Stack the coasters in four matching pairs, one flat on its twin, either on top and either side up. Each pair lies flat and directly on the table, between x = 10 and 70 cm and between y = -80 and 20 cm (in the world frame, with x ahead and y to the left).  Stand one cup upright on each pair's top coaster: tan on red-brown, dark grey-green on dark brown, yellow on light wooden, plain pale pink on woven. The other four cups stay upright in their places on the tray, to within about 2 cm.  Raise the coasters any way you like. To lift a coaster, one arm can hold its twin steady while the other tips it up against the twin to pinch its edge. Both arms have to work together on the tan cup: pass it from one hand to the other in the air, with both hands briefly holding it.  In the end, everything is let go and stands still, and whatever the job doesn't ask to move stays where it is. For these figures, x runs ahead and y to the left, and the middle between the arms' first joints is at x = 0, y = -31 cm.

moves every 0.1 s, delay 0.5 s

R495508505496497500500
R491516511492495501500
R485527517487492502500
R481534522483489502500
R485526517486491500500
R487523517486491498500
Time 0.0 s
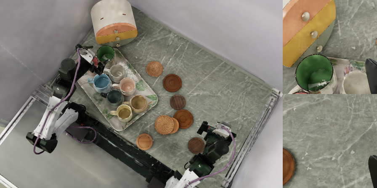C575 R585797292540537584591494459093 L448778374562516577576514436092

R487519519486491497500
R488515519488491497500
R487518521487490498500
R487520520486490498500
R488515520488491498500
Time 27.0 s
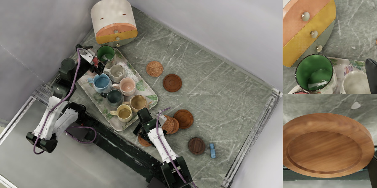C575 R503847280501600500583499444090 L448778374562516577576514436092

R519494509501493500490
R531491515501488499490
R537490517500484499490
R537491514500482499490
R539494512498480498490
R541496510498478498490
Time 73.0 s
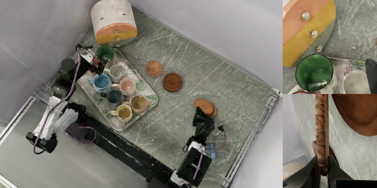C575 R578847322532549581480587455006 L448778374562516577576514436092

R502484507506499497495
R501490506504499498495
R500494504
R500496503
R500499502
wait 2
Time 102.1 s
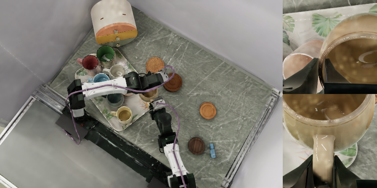C575 R511823326467533589594500535015 L503816349531584544549526417005

L500501500499500500522
L500501500499500500520
R500498500 L497501502
R500498501 L497502503
R500497501 L497502503
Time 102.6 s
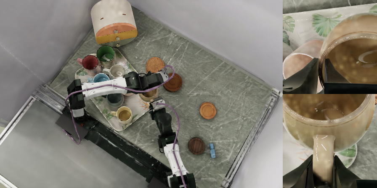C575 R511823326467532589594500535015 L503816349531584544549525416006

R500497501 L497502503
R500497501 L497502502
R500497501 L497502501
R500497501 L498493499
R500497501 L500483496
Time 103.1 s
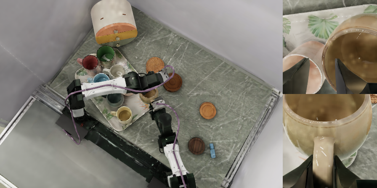C575 R511823326467532589594500535015 L504816348533584542548523416026

R500498501 L501475497
R500498501 L503473498
R500497501 L499484507501499504500
R500497501 L496493516500500506500
R507500506 L497502526500501506500
R515501512 L499507534499502504500
R526504520 L504517539498505502500
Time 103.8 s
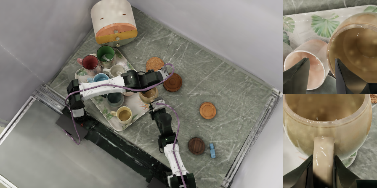C575 R511823326467532589594500535015 L504807348536583543549522416026

R532505527 L512525538496508499500
R527501527503497500490 L518526530496510497500
R524497528504495499490 L522533529496512497500
R523495528505494499490 L524537529495513496500
R525495530506493499490 L525539533495513495500
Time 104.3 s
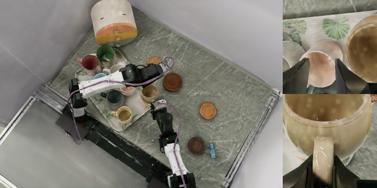C575 R515825327469534589595501532015 L503804356533584543550523417026

R518495523505494499490 L520532526496510496500
R518498522504494499490 L521531526496511495473
R518498522504493499490 L523531526496512494473
R524500527504493500490 L524536531496513493483
R520500520503495500490 L518533526496510495500
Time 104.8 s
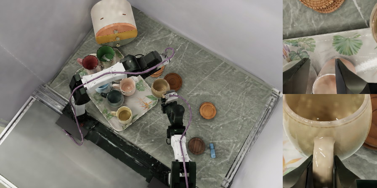C575 R529829337472535589595502530015 L506812368540584536544517412026

R517501517503495499490 L519533526496510495500
R511501514503494499490 L521531525496512494500
R511502517503493499490 L524534531496513493500
R507502513503494500490 L520526527497510494500
R506505508502495500490 L521522529497510492500
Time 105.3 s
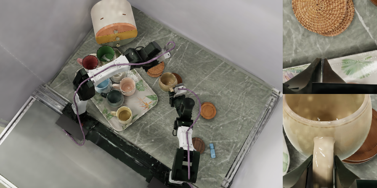C575 R540831346472534590596502530015 L511821380547583530537512408000

R502507505502495500490 L522520528497512491500
R499509505502495500490 L526522533497513489500
R498507505502495500490 L520521527497511492500
R498506504503496499490 L517524524497510493500
R498505503503496499490 L517521520497510493500
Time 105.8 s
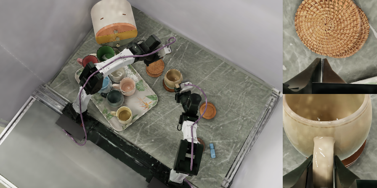C575 R546834350471534590595501530015 L514833388550584521530506405000

R498507502503496499490 L518518520497511492500
R498510500501496500490 L515519520497510493500
R497510499501496500490 L511518517497508495500
R497511497500496500490 L508517512496507496500
R497512497499496500490 L507515506496507497500
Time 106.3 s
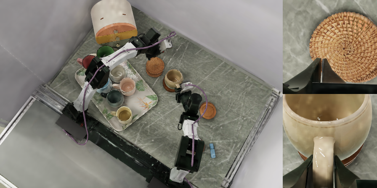C575 R546837351470533590595501531015 L520839399558580514522501403000

R497513496499496501490 L506514504496507497500
R496514495498496501490 L504514504496506497500
R496513495498496501490 L503513503496505498500
R496516494497497501490 L501512501496504498500
R496519493497497501490 L501510500497504499500
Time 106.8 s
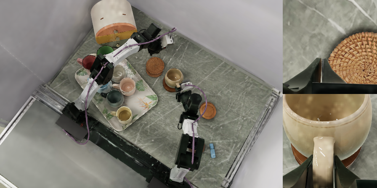C575 R546837353470531590595499531015 L524844406563577510517499401000

R496520493497497501490 L500509498497504499500
R496520492497497501490 L500509499497503499500
R496519491496497501490 L501509499497503498500
R496519490495497501490 L501509499497503499500
R496519490495497501490 L500506500
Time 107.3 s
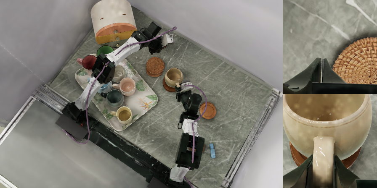C575 R546838354470529591595498532015 L525845407564577508514498401000

R496519490495497501490 L501502500
R496518490495497501490
R496518491494498502490 L501497499
R496517492493498502490 L500498500
R496517493493499502490
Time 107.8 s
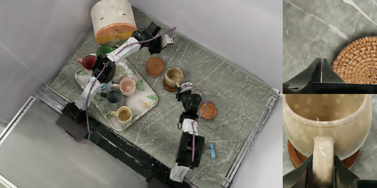C575 R546838354470528591595497532015 L525848407564576504512495401000

R496516493493499502490
R496516493493499502490
R496516493493499502490
R497515494494500502490
R498514494494500502490
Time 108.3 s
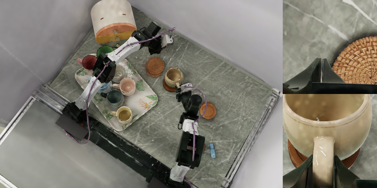C575 R546838354468527591594496534015 L525848407565576503511495401000

R498511496495501501490
R499507497497501501490
R500502499
hold
hold
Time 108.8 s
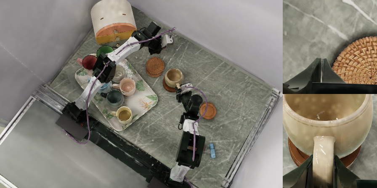C575 R546840352467529590594498535016 L525848407565576503511495401000

R500500500500501500528 L500506500
R500500501500501500528 L500514499
R500500501500501500525 L500520500
R503489507504501499500 L501523500
R508479502507501498500 L502518502
R511476494507501498500 L503516503
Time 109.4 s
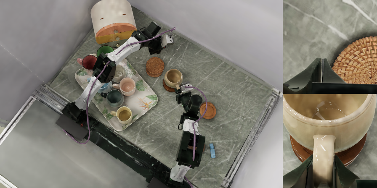C575 R546842351467531589594500535017 L525848407565576503511495401000

R514472485507501498500 L502515499
R515466479508500498500 L501511496
R516454479508500497500 L500507494
R514448478508499497500 L501501492
R504448475505497497500 L502495492502499498500
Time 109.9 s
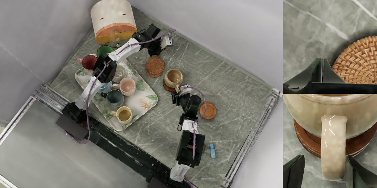C575 R545848348466537586594504535042 L524853406564577502511494401000

R497452471502496497500 L501495491
R487462468498496496500 L500495490
R480472465495496496500 L500495488
R470482467492496495500 L500496487
R463490471489496495500 L501496486
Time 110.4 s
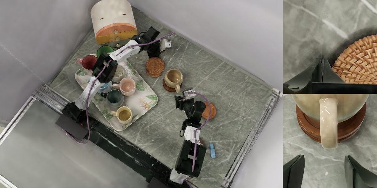C575 R549836340469534589595502532042 L523857405564577502511494401000

R466495478490497494500 L502496487
R468498481489499494485 L503496489
R470495485490500493485 L503496491
R466490488491500492489 L503496492
R463484492493500492500 L503496492
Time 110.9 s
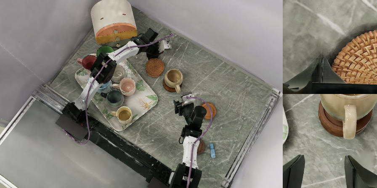C575 R541823329466538586593500537042 L522857403565576503511494401000

R464482495494501493500 L503496493
R465483495494502493500 L503496496
R465485496493503494500 L503494503
R465487498492503494500 L501493509
R464491500491503494500 L502491512
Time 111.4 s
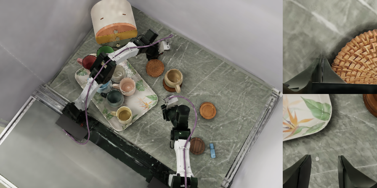C575 R523827322463555575590501543028 L522857401564576503511494401000

R464494502491503494500 L502486513
R463494503491503494500 L501483513
R464492505492503494500 L498486510
R477491506495504496500 L496493506
R481491508496504497500 L496492505
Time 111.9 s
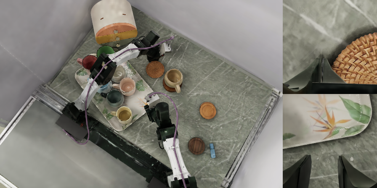C575 R505824318464566566588499548028 L523857400564577503511494401000

R485492509496504497500 L497491505
R481490512497503497500 L498488506
R480490511498501498500 L498488507
R484490508 L497491506
R489490509500502499500 L496496505
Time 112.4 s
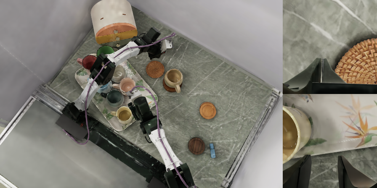C575 R490825318468576556587499550028 L524851401565576504511495401000

R491489510 L497497505
R492489511501502499500 L498499506
R492489511 L498498507
R492488511501501500500 L499498507
R492489511 L499499507
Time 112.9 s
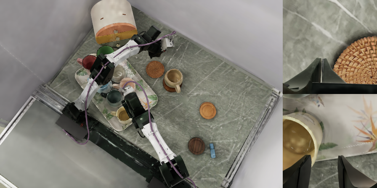C575 R484826320471581552587499550028 L524847401565576504511495401000

R495489509 L498501506
R496489507 L497504505
R498489506 L496507503
R497488507503501501500 L497507503
R497488508503501501500 L499508501
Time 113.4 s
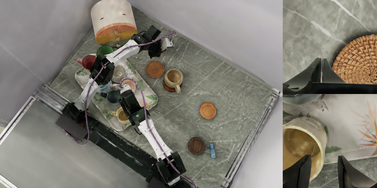C575 R481826322472582550587499550028 L525845402565576504511495401000

R497488508504501501500 L500508499
R498490507503501501500 L501507498
R500494504 L501504498
R500496503 L501501498
R500498502 L502499498
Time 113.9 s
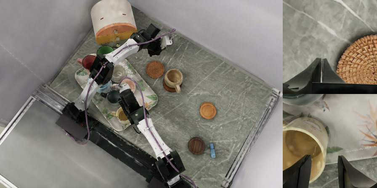C575 R480825322473583549587500549028 L524844403565576505512496401000

L501499498
L501499498
hold
hold
R501506494
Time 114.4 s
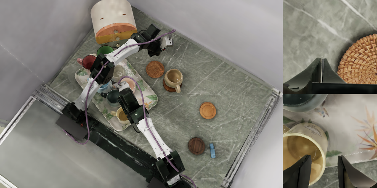C575 R480823324472581551587499549028 L524846403564576504512495401000

R503513487
R503522486
R503526486
R500520494503499501500
R498515500505500502500
R498514502505500503500
R498517502504500502500
R499512501503499502500
R499508500
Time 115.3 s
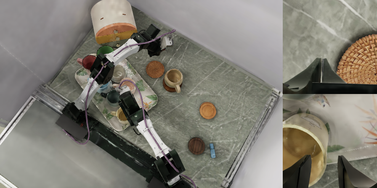C575 R481833320475584548587499549028 L524846403565576503512495401000

R500505499 L501498501
R501505498 L501498501
R501506496500499500473 L501498501
R502506496500499500473 L501498501
R502505496500500500483 L500498501
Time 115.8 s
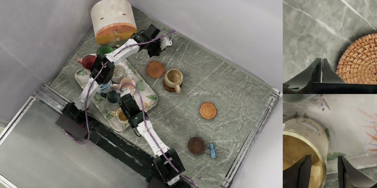C575 R480837321473582551587499548028 L523847403564577503512494401000

R502504496499500499495 L500498501
R502504496499500499495 L501498501
R502504496499500499495 L501498500
R502504497
R502504497 L500498501
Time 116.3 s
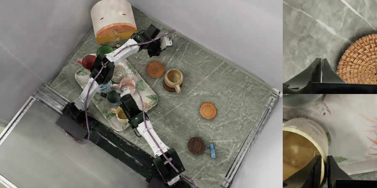C575 R480837321472580552588499548006 L524847403564576503512495401000

R502497497 L500498501
R502490497 L500498501
R502480497
R502469497
R501462498
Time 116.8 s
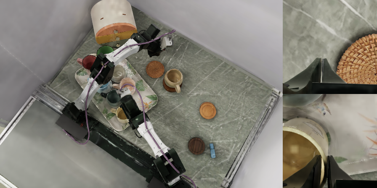C575 R480837321471580553588499548006 L524847403564576503512495401000

R498455502
R497460504503499502495
R494464507505499503495
R492466510507499505495
R491467511508499505495
R490467513509499506495
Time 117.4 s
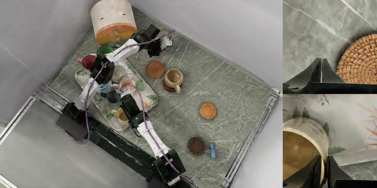C575 R482835318476584548588498548006 L524847403564576503512495401000

R490466514509499506495
R490468514509499506495
R492473510507500506495
R495483505505500504495
R497494503502500502495
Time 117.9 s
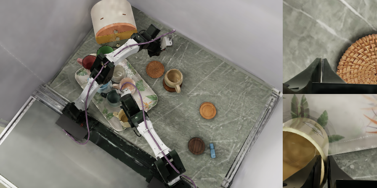C575 R483834316478587545587498548006 L524846403565576503512495401000

R498501502
R498504502
R498504502
R498503502
R498504502
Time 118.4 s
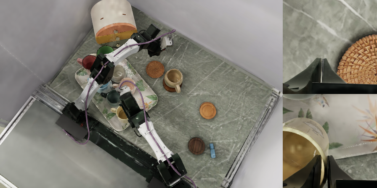C575 R481825319473582551587498549006 L524846403565576504512495401000

R499504501
R499504501
R499504500
R500504500
R500504500
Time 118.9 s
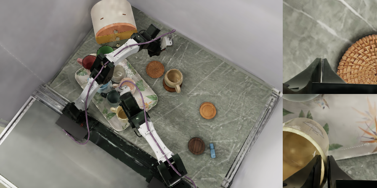C575 R481825320473581552587498548006 L524846403565576504512495401000

R500502500
hold
hold
hold
R510500501 L498491496500500500527
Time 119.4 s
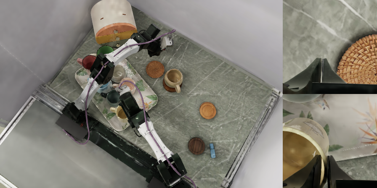C575 R481826320473581552587498549006 L524846403565576504512495401000

R521500501 L495483492500500501527
R535500502 L490472485500499501523
R547500501 L485462481501498501500
R549500498 L484461479
R548497496 L482467474501497503500
R544495494501496500495 L480478470500497505500
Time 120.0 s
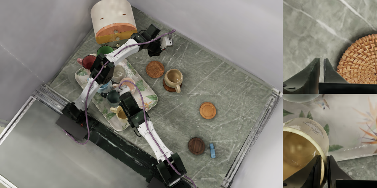C575 R481826320473581551587498549006 L523846403564577503512494401025

R546497493500495501495 L476488466498496508500
R535499492500495500495 L480495473498497507500
R536501491499495500495 L479496474499496507500
R536502489499494500495 L476498472499495507500
R542502489498494501495 L472500466499495508500
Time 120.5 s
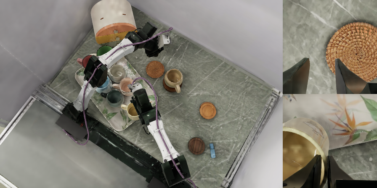C575 R498826324476582553589498545006 L519830396566575506512496401026

R535502488498496501495 L479499472500496506500
R536502487498496500495 L479499473500496505500
R534503485497494501495 L477504472500495506500
R538503484496494502495 L472509467499494507500
R532503484496495502495 L480508475500495506500
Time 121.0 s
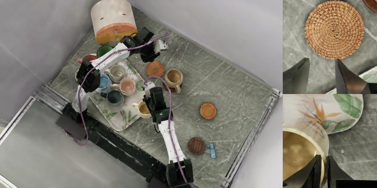C575 R513825326475581554589497546006 L511826385561579505515495401026

R533502486497495501495 L481505475501495505500
R530501487497494502495 L480507475502495505500
R534500489497494502495 L473512468501495506500
R528500491497495503495 L480509475501495505500
R530501493497495502495 L482507477502495504500
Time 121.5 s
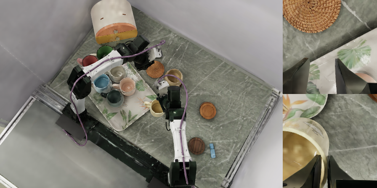C575 R530825327477581554590496544006 L503823373557582505517494402026

R529505492496494503495 L480508477502494505500
R535506491496494504495 L474513470501494507500
R527506490496495504495 L479511476501495506500
R528505490496495504495 L480509479501495505500
R525504490496494504495 L478512480500494506500
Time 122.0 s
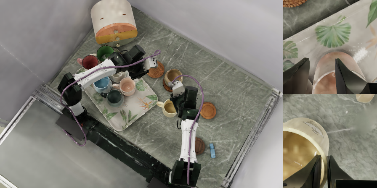C575 R545824327479581555590493544006 L496822362555583507520495402026

R530503492496493505495 L475515475500494508500
R523504490496494505495 L479514480500495507500
R526505489496495505495 L482513485500496507500
R524505488496494506495 L484514489500495507500
R529504490496495507495 L483515488500496507500
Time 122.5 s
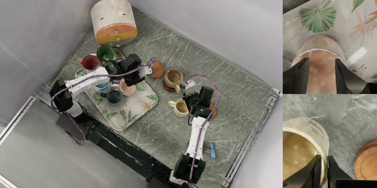C575 R559824328479581555589493545006 L490822352553584510523497403026

R521505490497495507495 L485515489500496507500
R523505488496496507495 L488513494500497506500
R521505488496495507495 L491513499500497505500
R527503490496495508495 L492514501500497505500
R517504489497495508495 L492514501500497505500
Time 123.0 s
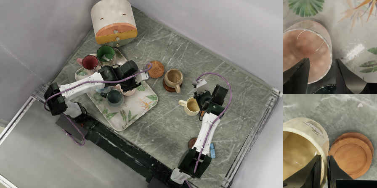C575 R575824330480581554589492546006 L485822345550586510525497403026

R518507486496496508495 L492514501501497505500
R513508486496495509495 L494512501501498505500
R508506488497495509495 L497507501501499503500
R502512489497496509495 L500503500
R497518486496497509495 L501503500
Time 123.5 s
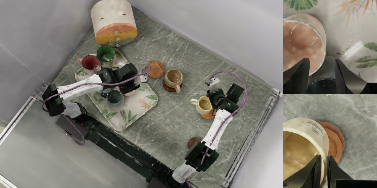C575 R591823331482582555589490545006 L484822344549586510526497403026

R491521487497496510495 L501503499
R489522489497497510495 L501502499
R488522489498497509495 L501502500
R487519489498498509495 L501502500
R487519489498498509495
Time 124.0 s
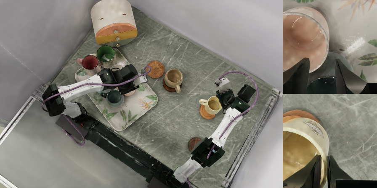C575 R600826331481582553588490546006 L482824344546588512528499404026

R487517489498498509495
R487516490498498509495
R487517489498498509495
R486518489498498509495
R486519488498498509495
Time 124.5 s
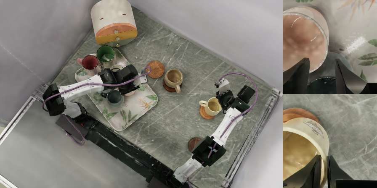C575 R600830331480583552588491547006 L482825344545588512528499404026

R486516488497498509495
R486512489498498509495
R487509489498498509495
R487509489498498509495
R486510488498498509495
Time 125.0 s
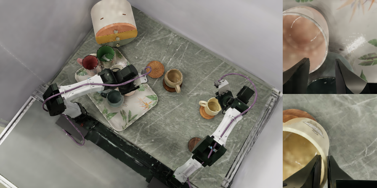C575 R600833331480583553588491547006 L482825344545588512528499404026

R486510488498498509495
R487509488497498509495
R489507489497498507495
R489507490496499505495
R491506493496499503495
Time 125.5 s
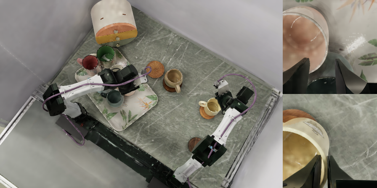C575 R600834331480582553588491547006 L482825344545588512528499404026

R494505493496500502495
R496505494496500501495
R498505494496501501495
R498505494496501501495
R498504494496501501495
